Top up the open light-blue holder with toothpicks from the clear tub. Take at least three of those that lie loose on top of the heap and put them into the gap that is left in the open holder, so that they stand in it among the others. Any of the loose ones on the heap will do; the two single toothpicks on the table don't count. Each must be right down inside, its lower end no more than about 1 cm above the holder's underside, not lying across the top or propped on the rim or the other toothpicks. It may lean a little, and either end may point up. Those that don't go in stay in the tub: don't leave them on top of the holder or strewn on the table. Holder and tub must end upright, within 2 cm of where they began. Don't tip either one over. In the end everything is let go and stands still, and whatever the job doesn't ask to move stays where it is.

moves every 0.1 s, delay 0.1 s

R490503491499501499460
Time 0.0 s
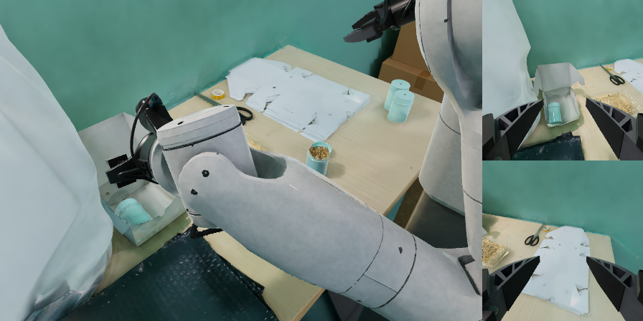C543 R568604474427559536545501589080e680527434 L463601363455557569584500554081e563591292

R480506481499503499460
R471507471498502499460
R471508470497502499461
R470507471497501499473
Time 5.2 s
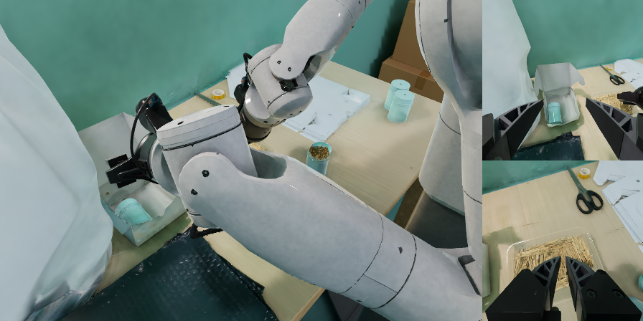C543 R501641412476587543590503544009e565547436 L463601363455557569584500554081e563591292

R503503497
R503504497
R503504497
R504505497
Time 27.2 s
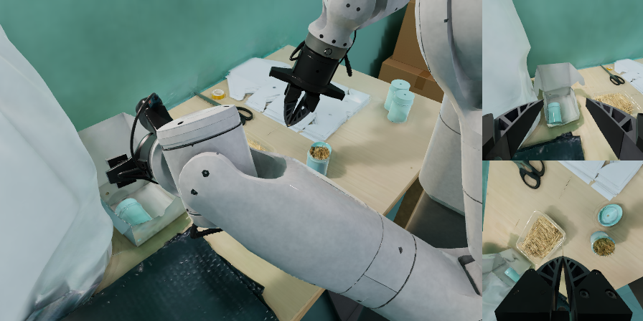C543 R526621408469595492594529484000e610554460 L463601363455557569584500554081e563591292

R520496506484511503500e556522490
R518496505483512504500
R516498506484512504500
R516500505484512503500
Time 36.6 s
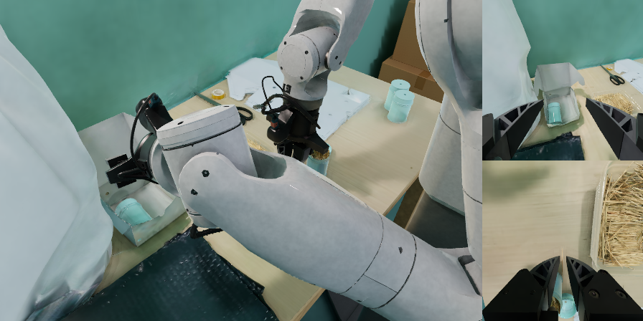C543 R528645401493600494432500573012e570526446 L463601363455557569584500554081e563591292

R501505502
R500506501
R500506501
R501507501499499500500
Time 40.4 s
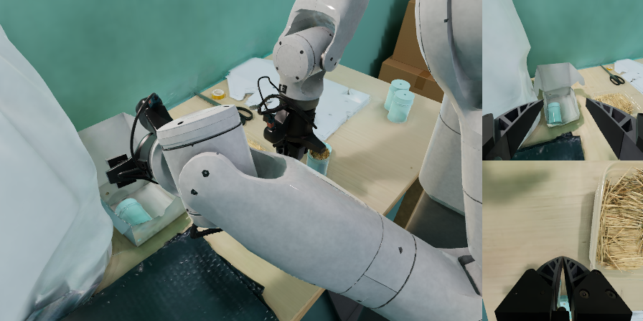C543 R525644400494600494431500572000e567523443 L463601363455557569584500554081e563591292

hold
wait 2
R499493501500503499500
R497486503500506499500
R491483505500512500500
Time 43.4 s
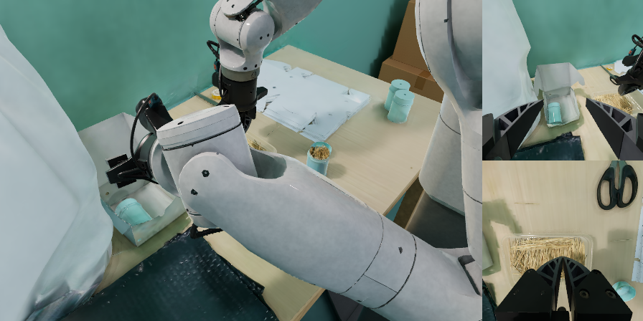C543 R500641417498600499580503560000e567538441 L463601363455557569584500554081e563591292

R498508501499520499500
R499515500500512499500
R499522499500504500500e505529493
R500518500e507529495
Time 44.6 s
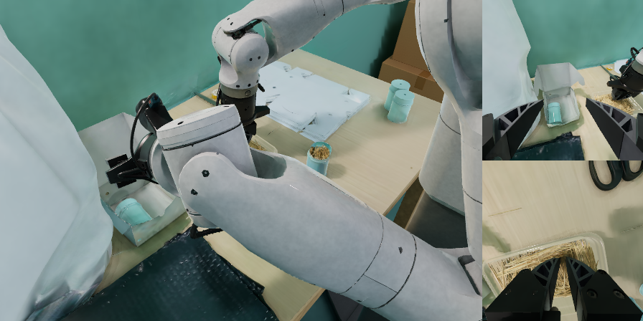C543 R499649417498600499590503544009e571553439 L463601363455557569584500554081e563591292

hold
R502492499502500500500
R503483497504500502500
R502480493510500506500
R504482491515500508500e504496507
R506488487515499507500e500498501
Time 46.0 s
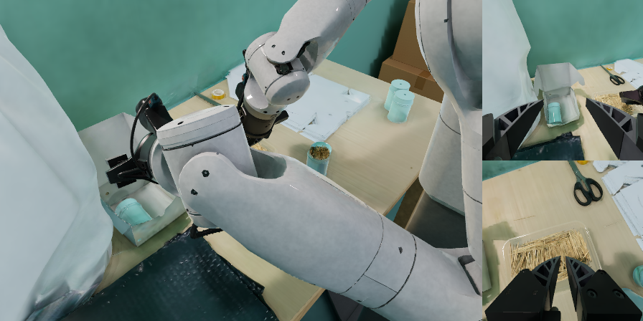C543 R503641411480591536590503543009e567548439 L463601363455557569584500554081e563591292

R500502498509500504500
R499501498505499503500
Re495494496
Re496494498
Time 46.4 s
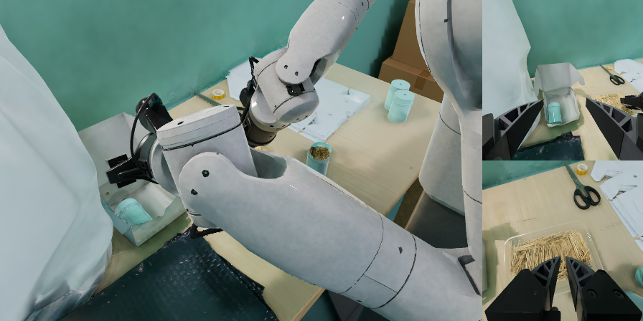C543 R504642410477587543590503544009e565548436 L463601363455557569584500554081e563591292

R498499501
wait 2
R499501500
R499503499501499500500
R500505500501498500500
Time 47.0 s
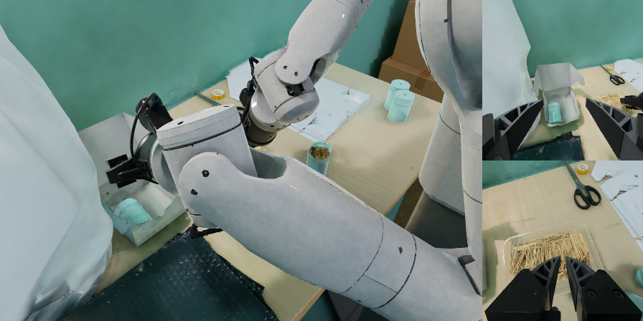C543 R504642410476587543590503544009e564546435 L463601363455557569584500554081e563591292

R500506499
R501506500501498500500e496496497
R500506500e496494497
R499503501501498501500
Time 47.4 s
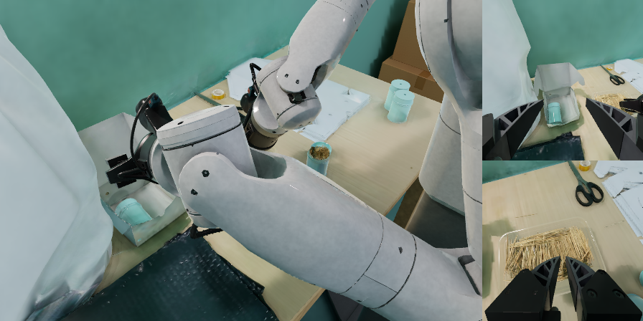C543 R504645410475587543588502547009e564547434 L463601363455557569584500554081e563591292

R499504501
R499505500
R500506501
R499504501
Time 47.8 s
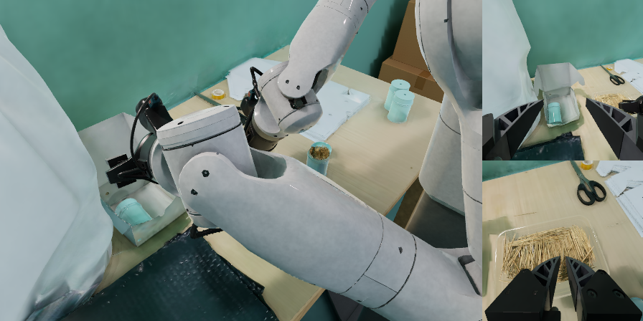C543 R504646410474587543588503548009e563547434 L463601363455557569584500554081e563591292

R499504500
R499504500
R499504500
R499504501
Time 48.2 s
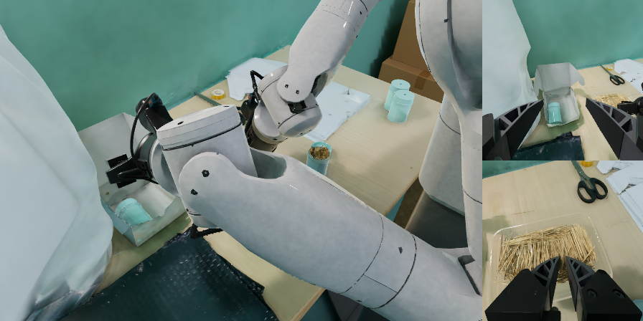C543 R504648410474586543588503547009e563548433 L463601363455557569584500554081e563591292

R499504500
R499503500e497498497
R500500500
R500500500
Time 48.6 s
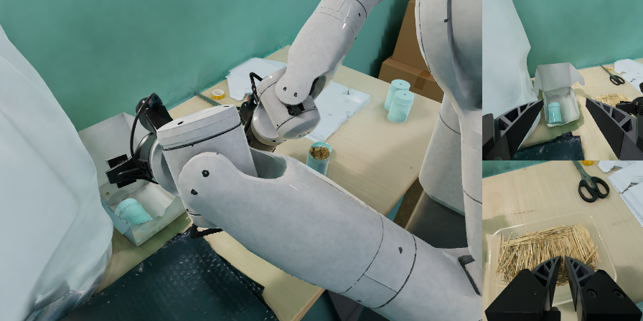C543 R503649410474586543588503547009e563548433 L463601363455557569584500554081e563591292

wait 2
R500501500
R500502500
R500502500500500500491
R501502500500500500491
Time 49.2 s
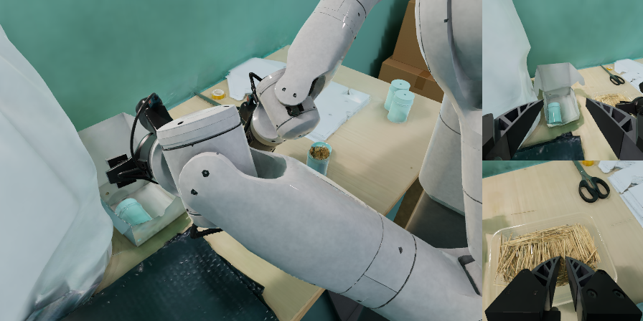C543 R503649410474586543588503547002e562548432 L463601363455557569584500554081e563591292

R501501499
hold
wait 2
R501495500
R501489500
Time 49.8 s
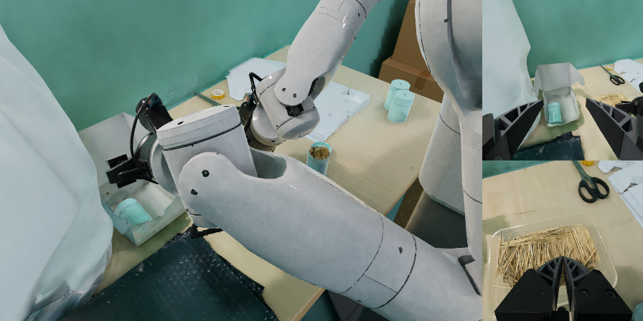C543 R503649410474586543588503547001e562547432 L463601363455557569584500554081e563591292

R500475501
R499465501
R498475500
R498491500
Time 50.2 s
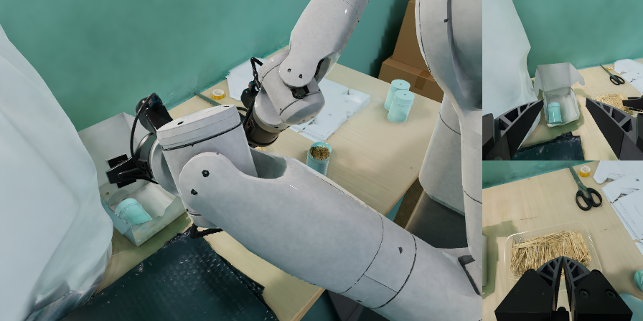C543 R504640410474586543588502548001e562542435 L463601363455557569584500554081e563591292

hold
R499499501
R499498501
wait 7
R501496500496503501500
R502491500492506502500
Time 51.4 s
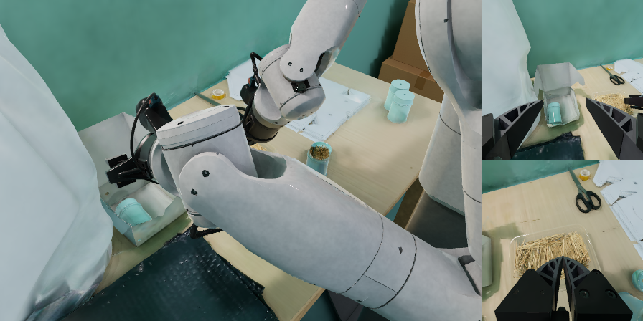C543 R504639410474587543588503547001e563541436 L463601363455557569584500554081e563591292

R504486501488508503500
R507484500486510504500
R511483501485511504500
R514484501484511504500
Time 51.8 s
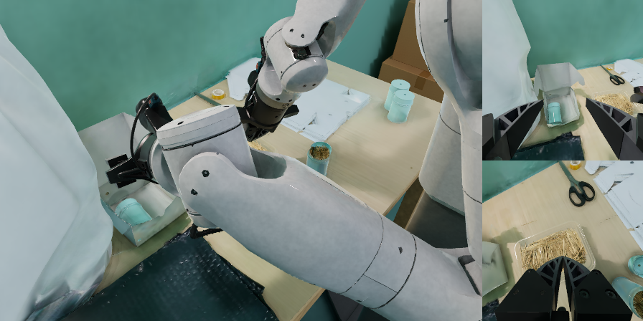C543 R506633409475592530593514534001e571540445 L463601363455557569584500554081e563591292

R518486501484511504500
R520487501484511504500e544518525
R521488501484511504500e548523521
R522489501484511503500
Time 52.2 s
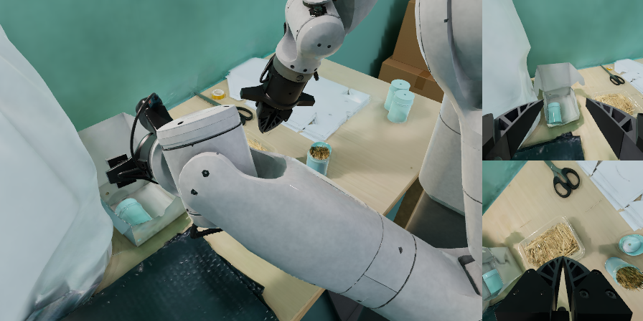C543 R515627410473596511596526513000e588545456 L463601363455557569584500554081e563591292

R522489501485511503500
R522490502485511504500
R523492502484511504500e556524504
R523493502484511504500e557526499
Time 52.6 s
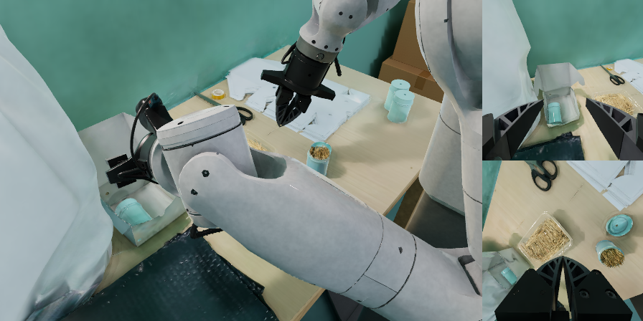C543 R522623410469595496595531494000e605550460 L463601363455557569584500554081e563591292

R522494502484511504500
R520494502485511504500
R519496503485511503500e548512491
R518496502485511503500e547512487
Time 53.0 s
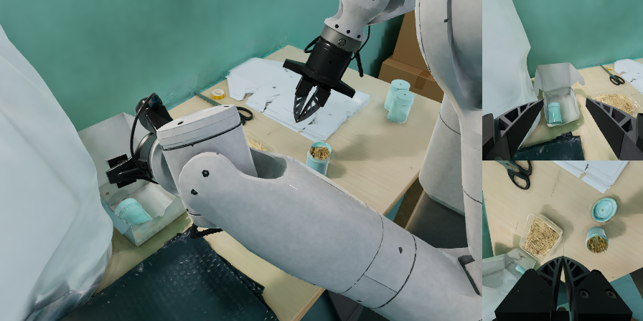C543 R530620410462591481591532473000e626556459 L463601363455557569584500554081e563591292

R516497502485512503500
R515498502485511504500
R513500502485511504500
R512501502485511503500
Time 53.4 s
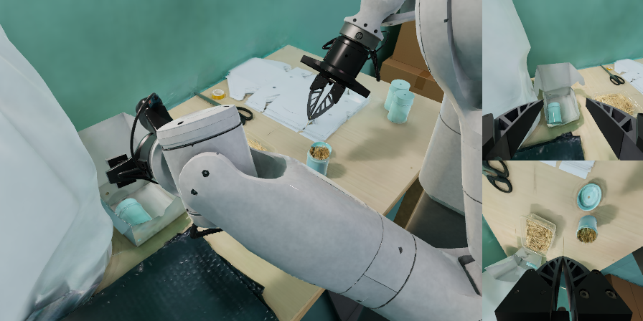C543 R537619410453582467582527450000e645564450 L463601363455557569584500554081e563591292

R509501501485511503500
R507502501484512504500e527530453
R505504502484512504500e521530449
R503505502484512504500
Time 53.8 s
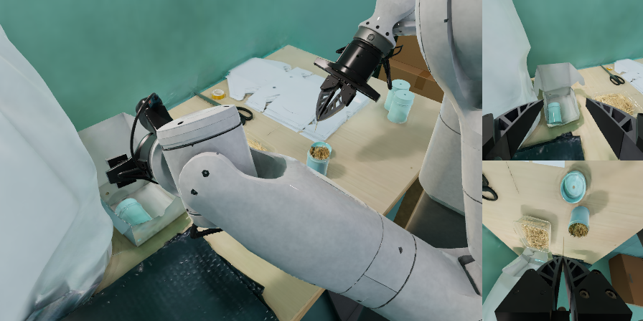C543 R541620410445572458574520436000e655573435 L463601363455557569584500554081e563591292

R501506502484512504500
R502507501485511503500e504523451
R501505501490508502500e499518461
R499504501495505501500
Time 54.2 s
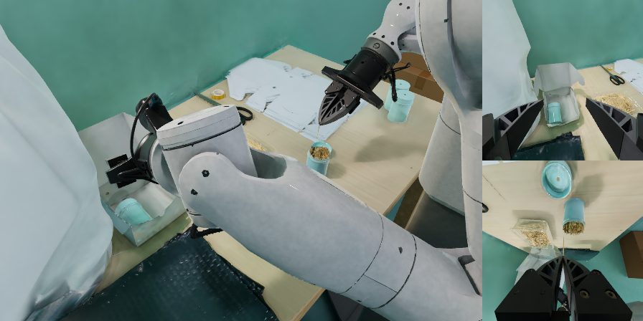C543 R542622410435560453562507422000e659582417 L463601363455557569584500554081e563591292

R499505501497502501500
R500507500498502500500e494510479
R500507500498502500500e492513474
R498503499497502501500
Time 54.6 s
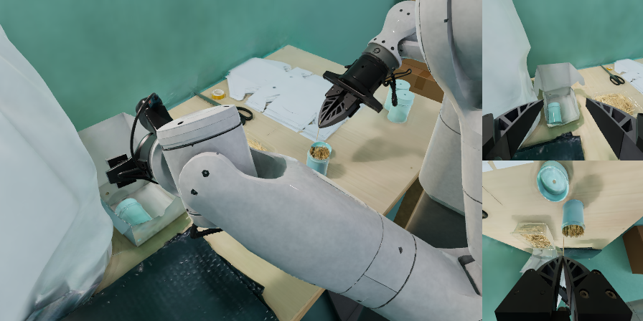C543 R542624411434558453561506421000e658585411 L463601363455557569584500554081e563591292

R499503501
R500502500e498503493
Re498503493
hold
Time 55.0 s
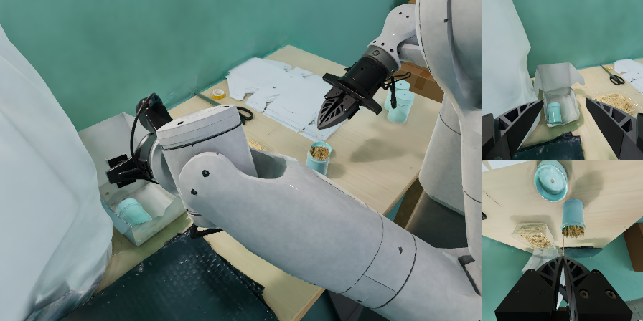C543 R541624411433557453559504420000e656587407 L463601363455557569584500554081e563591292

hold
hold
R501504499498500499500
R501507499496500497500
R500509500497500498500e488509487
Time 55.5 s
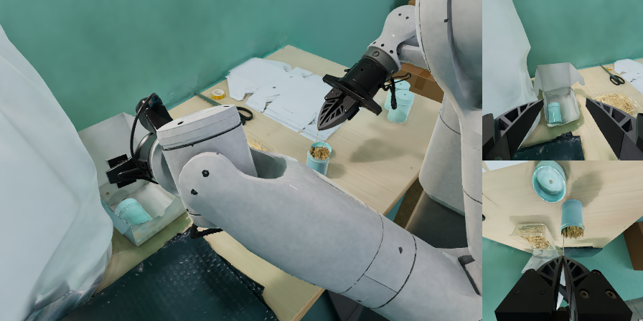C543 R542625411433557452559502420000e656588406 L463601363455557569584500554081e563591292

R499510499e487510481
R498509500
R500510500
R500512500
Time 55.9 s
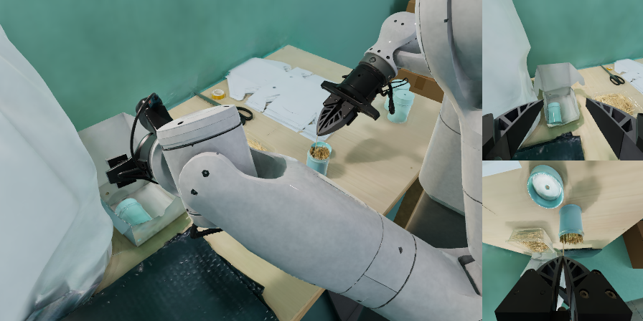C543 R542629411434557451560500420000e652591401 L463601363455557569584500554081e563591292

R500512499e493504490
R500510499e492505489
R499507500
R499506500
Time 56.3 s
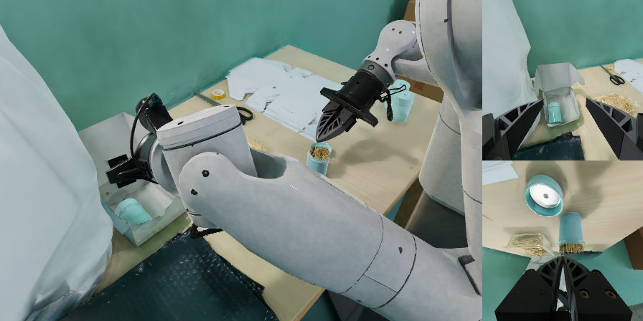C543 R542633410434557451560500420000e650592399 L463601363455557569584500554081e563591292

R499505500
R499505500
R499506499
R499505499
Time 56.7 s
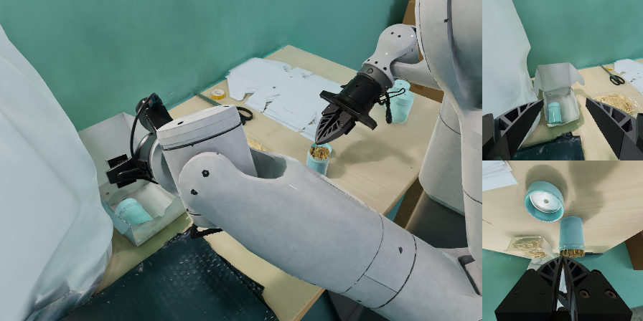C543 R542635411434557451559500420000e650592398 L463601363455557569584500554081e563591292

R499503499500500500514
R499501499500500500509e497502495
R499500499500500500506e497502495
hold
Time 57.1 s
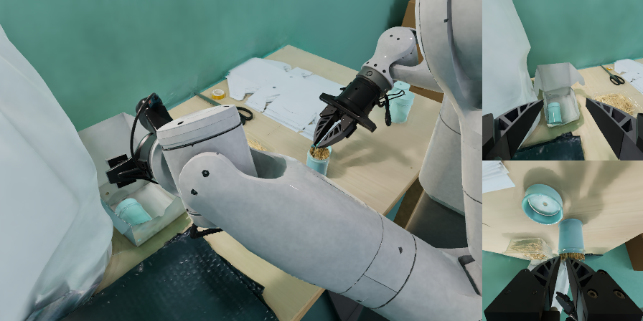C543 R542636410434557451559500420009e649592398 L463601363455557569584500554081e563591292

hold
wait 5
R500496500504497499500
R499493500507494499500
R496488499512490499500
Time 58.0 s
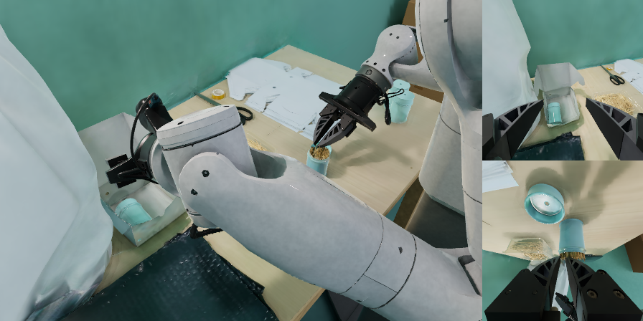C543 R541635411436560452562504422009e649592400 L463601363455557569584500554081e563591292

R495487499514488498500
R491486499515487498500e496495539
R489489500515487498500e493493545
R488491500516486497500
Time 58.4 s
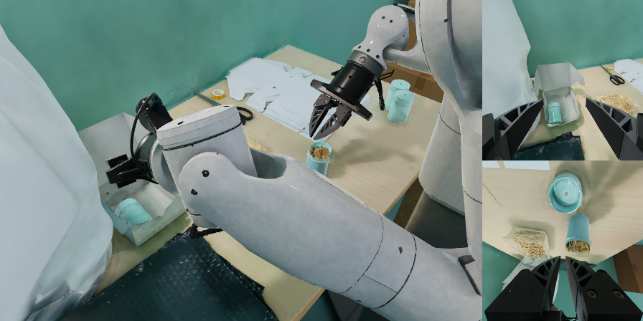C543 R538630411446571456575516435009e646591411 L463601363455557569584500554081e563591292

R486492499516486497500
R484493498515486498500e478492539
R483494499515487498500e477488541
R484497501516487498500
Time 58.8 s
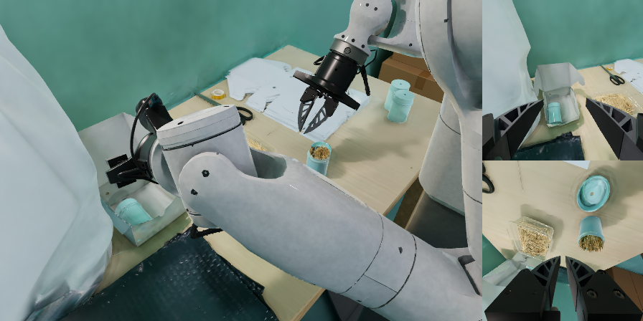C543 R532627411456582464586526455009e637589425 L463601363455557569584500554081e563591292

R483498500515487498500
R482499499515487497500e467487529
R481500498515487497500e466483531
R484502501516487497500
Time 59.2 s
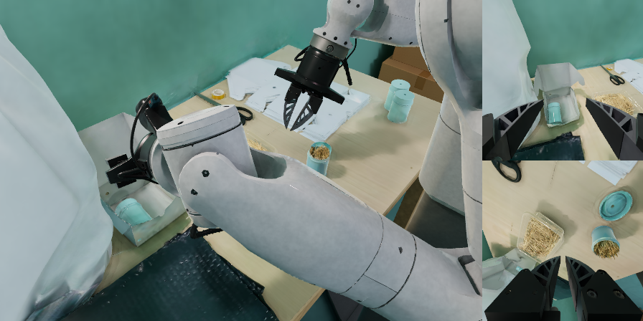C543 R524626412464590476593530478009e624585436 L463601363455557569584500554081e563591292

R484503501515487497500
R483503499514487498500e466483517
R484504499515487498500e466479519
R486505502516487497500
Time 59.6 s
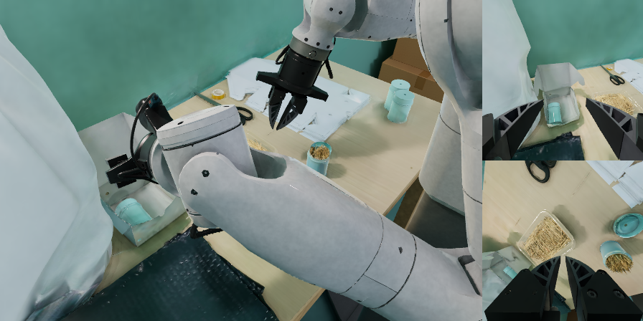C543 R518627412470595488595530498009e612580442 L463601363455557569584500554081e563591292

R486506500515487497500
R487506500515487497500e468481508
R489507500515487497500e469477510
R490507502516487497500
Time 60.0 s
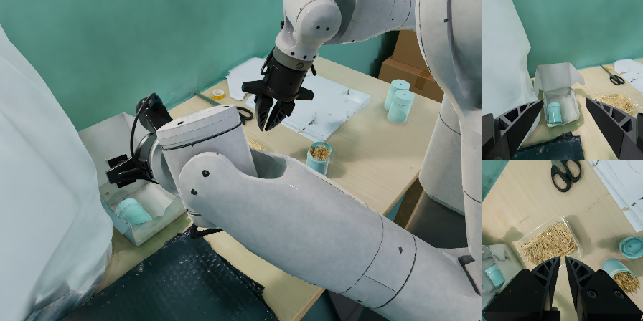C543 R512629413474596506594524524009e599572446 L463601363455557569584500554081e563591292

R491509501516487497500
R492509500515487497500e473481501
R493509500515487497500e473478502
R494508503516487498500
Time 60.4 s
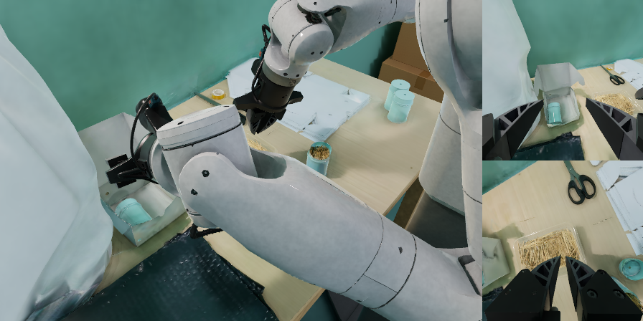C543 R508632414475594523588513545009e588566446 L463601363455557569584500554081e563591292

R496510501515487497500
R498511501515488497500e477484495
R498510501516487497500e475480494
R499510503516487497500
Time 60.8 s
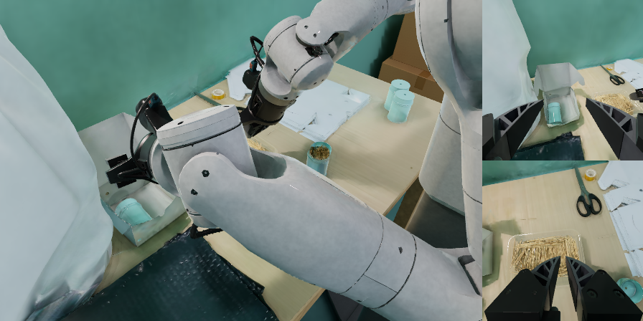C543 R507635414473589536580500559009e581561444 L463601363455557569584500554081e563591292

R500510502515488497500
R501507501509492498500
R501506500504496499500e488485498
R501506502e488483499
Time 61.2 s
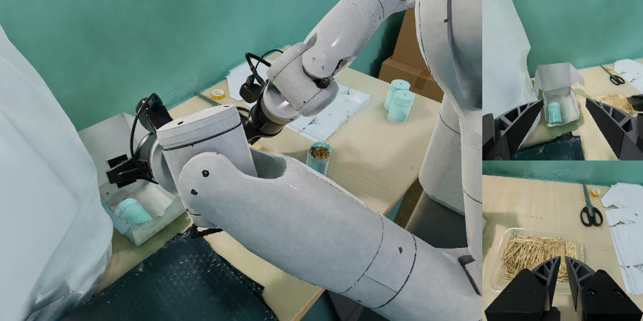C543 R506638414470584546571488569009e575558441 L463601363455557569584500554081e563591292

R500505504503499500500
R501507503502499500500
R501507501502499500500
R502507501e491489496
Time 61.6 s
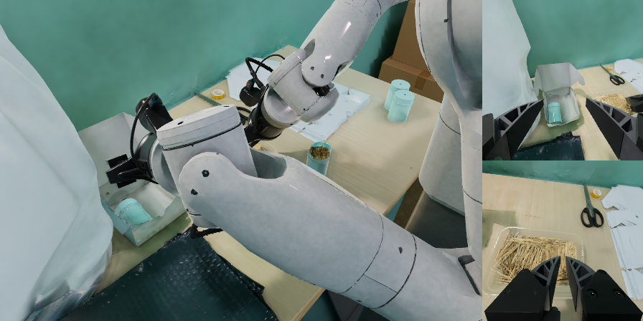C543 R506640415469582548570486570009e571553440 L463601363455557569584500554081e563591292

R502504500e491487498
R499500503
hold
hold
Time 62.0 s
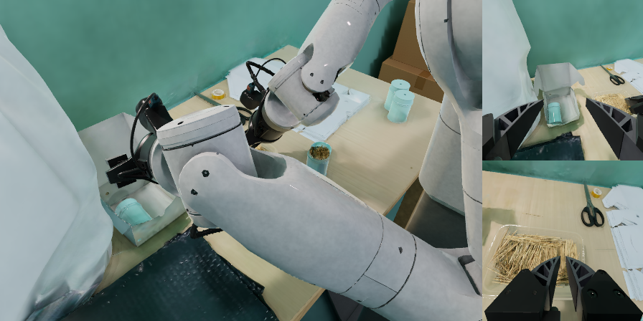C543 R506641415469582548570486570009e570551440 L463601363455557569584500554081e563591292

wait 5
R501502500500499499500
R501504500
R501506501
R501507500e493492496
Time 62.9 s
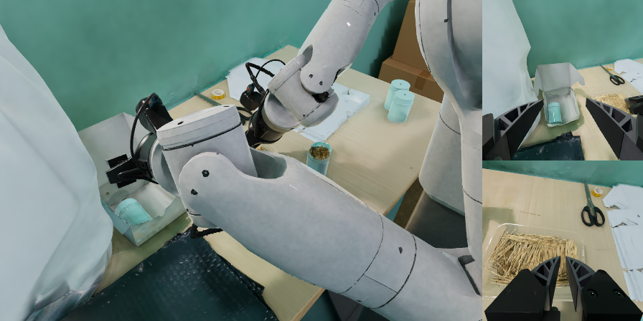C543 R506642415469582548570485570009e569551439 L463601363455557569584500554081e563591292

R501506500e492490496
R499504502
R500505501
R501505500
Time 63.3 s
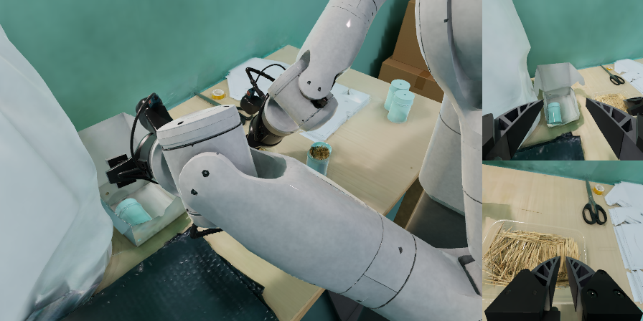C543 R507645416469582548569485570009e567549438 L463601363455557569584500554081e563591292

R501506500e495494497
R501506501e494493496
R500504502
R501505501
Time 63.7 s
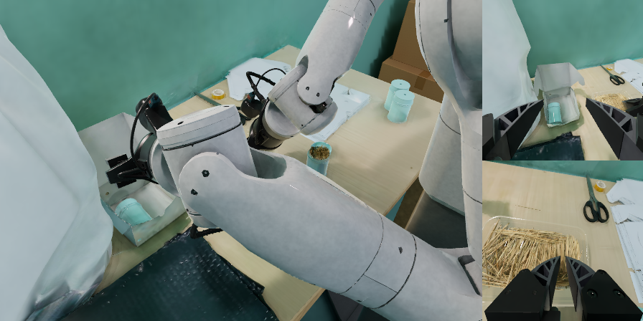C543 R507647416469582548569485570009e566548437 L463601363455557569584500554081e563591292

R501505500
R501505500
R500504500e495495496
R500504500e494494496
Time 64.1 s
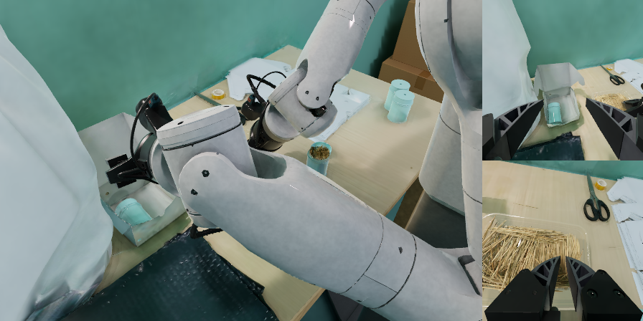C543 R507648416469582548570485570009e566548436 L463601363455557569584500554081e563591292

R500500500
R500500500
hold
hold
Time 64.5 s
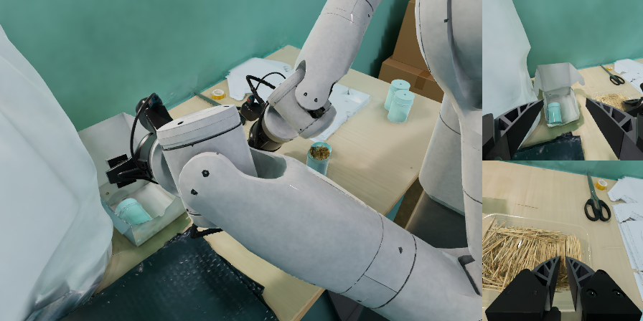C543 R507648416469582548570485570009e565547436 L463601363455557569584500554081e563591292

R501501500
R501502500
R501502500500500500491
R501502500500500500491
R501502500
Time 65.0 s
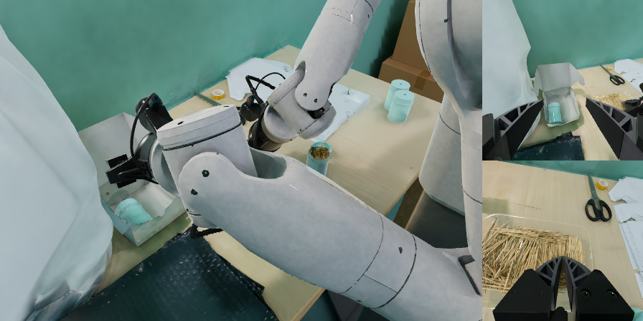C543 R506649416468582548569485571001e565547435 L463601363455557569584500554081e563591292

R501501501
R502501501
R502501500
R501495500
R500490499
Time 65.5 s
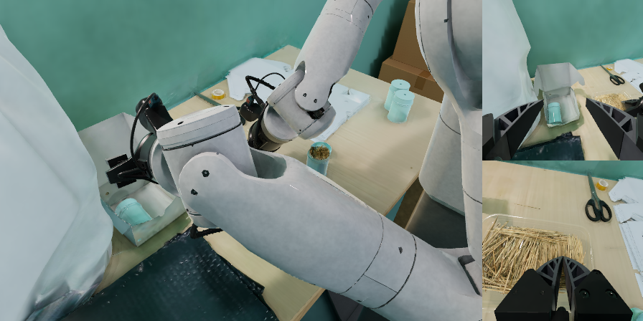C543 R507648416469582548569485570001e564546436 L463601363455557569584500554081e563591292

R498476498
R496466496
R496476497e496479502
R498492498e496488499
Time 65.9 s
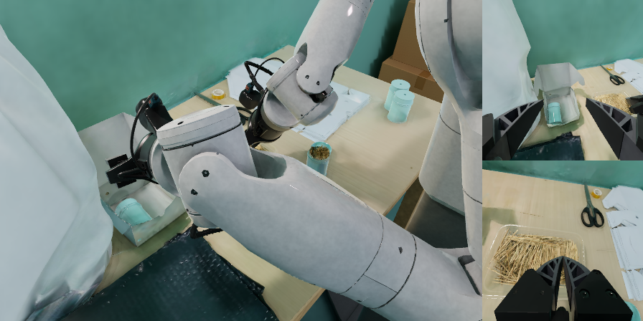C543 R506640415469582548570485570001e564542437 L463601363455557569584500554081e563591292

hold
hold
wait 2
R500496499496503501500
R501492499492506502500
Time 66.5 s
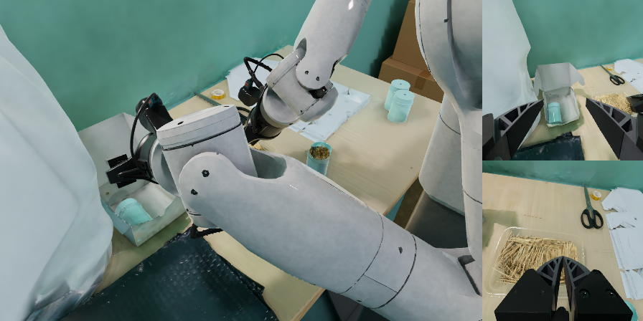C543 R506639415469582548570486570001e564539437 L463601363455557569584500554081e563591292

R503486501488509503500
R506484500486511503500
R508484500485513503500e520491522
R510485499485513503500e522492522
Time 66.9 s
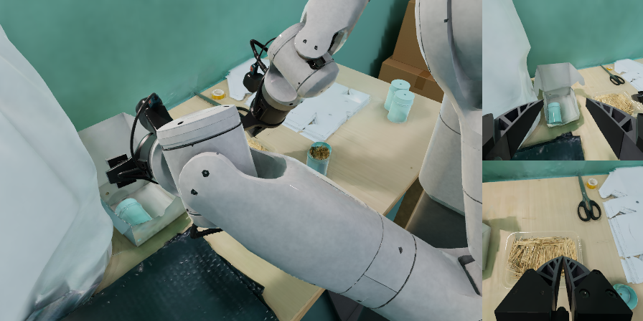C543 R509633414473590535580501559001e571537446 L463601363455557569584500554081e563591292

R512485501486512503500
R514486500485512503500
R515487499485512503500
R517489499485512503500
